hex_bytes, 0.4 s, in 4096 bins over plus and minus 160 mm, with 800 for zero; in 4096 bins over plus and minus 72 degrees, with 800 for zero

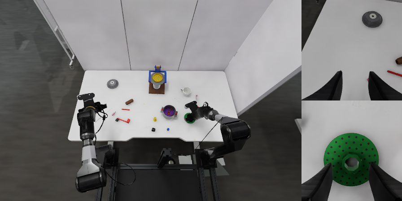R 291 1005 408, -10 97 23, 92 0 40, 45. L -315 797 396, -16 75 64, 97 1 24, 32. Camera 1043, 1 88 47, 100 -1 0

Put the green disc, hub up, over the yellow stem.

8047F38B78028067F68B0800800800800800800AC3
